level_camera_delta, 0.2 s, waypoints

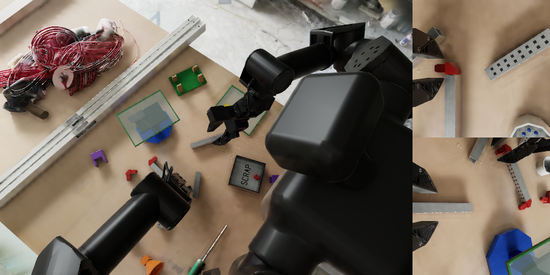R 26 908 264, -48 86 -16, -33 0 94, 42. L -79 940 91, 14 98 17, -73 -2 69, 29. Camera 964, 0 96 27, 100 0 0

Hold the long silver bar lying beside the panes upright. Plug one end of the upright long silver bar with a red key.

R500500500500500500501 L500494499500500500502
